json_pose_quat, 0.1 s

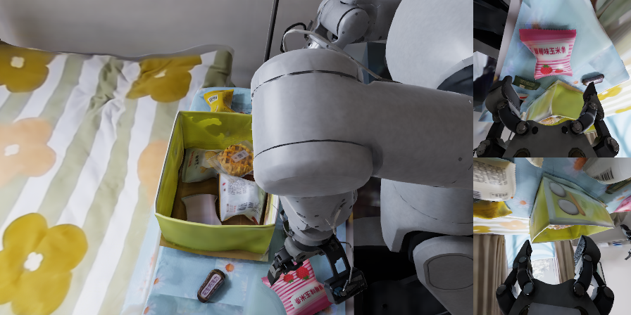R 293 -174 163, 46 42 -78, -55 83 13, 87. L 219 199 103, 0 0 -100, 79 61 0, 120. Camera 280 610 923, 10 -63 -77, -99 -15 0
{"right": {"position": [0.293, -0.174, 0.163], "rotation": [0.292, -0.251, 0.910, 0.153], "gripper": 0.087}, "left": {"position": [0.219, 0.199, 0.103], "rotation": [0.002, 0.441, 0.898, 0.000], "gripper": 0.120}}

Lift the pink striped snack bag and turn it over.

{"right": {"position": [0.311, -0.175, 0.179], "rotation": [0.342, -0.296, 0.886, 0.104], "gripper": 0.086}, "left": {"gripper": 0.121}}
